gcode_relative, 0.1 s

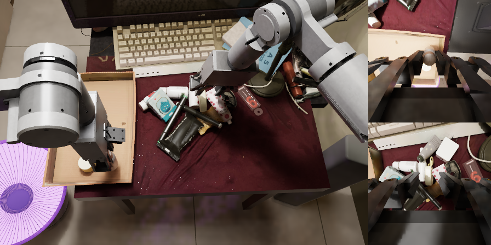R 569 -42 82, 24 14 -96, 2 -99 -14, 39. L 400 195 105, -1 0 -100, -100 -4 1, 24. Camera 193 61 756, 40 -5 -92, -5 -100 4

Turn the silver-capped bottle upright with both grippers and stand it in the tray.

T1 G91 G1 X1.4 Y0.5 Z-6.8 A-0.1 B0.3 C0.6 S29.2
T2 G91 G1 X0.2 Y0.2 Z-4.7 A0.0 B0.0 C0.0 S18.3
